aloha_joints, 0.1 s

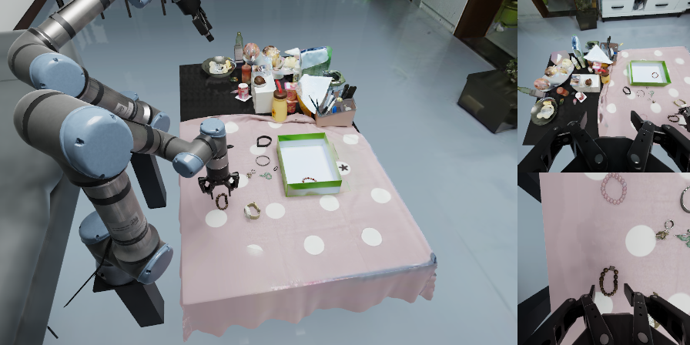R joints -39 -90 -137 -44 90 -41, 334 -100 45, 0 0 -100, 100 3 0, 60. L joints -45 -52 -111 -85 71 42, 371 360 427, 48 3 -87, -1 -100 -4, 88. Camera 337 -904 996, 12 68 -72, 99 -17 0
[-0.781, -0.915, -1.933, -1.476, 1.241, 0.737, 1.00, -0.683, -1.564, -2.389, -0.766, 1.571, -0.713, 0.69]

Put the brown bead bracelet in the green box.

[-0.781, -0.915, -1.933, -1.476, 1.241, 0.737, 1.00, -0.684, -1.575, -2.395, -0.749, 1.573, -0.715, 0.69]
